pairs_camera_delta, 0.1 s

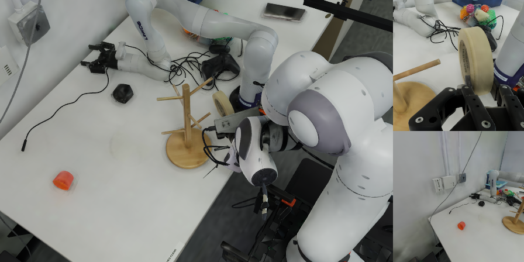R 112 -44 1344, -18 -48 86, 96 -28 4, 31. Camera 1261, 0 -54 -84

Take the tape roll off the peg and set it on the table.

position x=-14 y=+1 z=+41 rotation rx=-1.0 ry=-4.5 rz=+1.7 grip=-31
